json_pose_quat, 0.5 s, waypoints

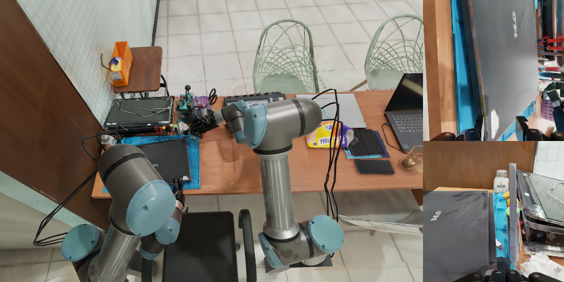R 527 85 59, -9 88 -46, 99 11 1, 0. L 267 104 55, 82 -5 -57, 57 -3 82, 39. Camera -165 -41 1070, 53 0 -85, -3 -100 -2
{"right": {"position": [0.527, 0.085, 0.059], "rotation": [0.383, -0.567, -0.639, -0.351], "gripper": 0.000}, "left": {"position": [0.267, 0.104, 0.055], "rotation": [0.337, 0.643, 0.610, 0.318], "gripper": 0.039}}

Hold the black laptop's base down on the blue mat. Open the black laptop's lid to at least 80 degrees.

{"right": {"position": [0.526, 0.085, 0.058], "rotation": [0.384, -0.569, -0.638, -0.348]}, "left": {"position": [0.267, 0.102, 0.055], "rotation": [0.338, 0.643, 0.610, 0.317], "gripper": 0.040}}
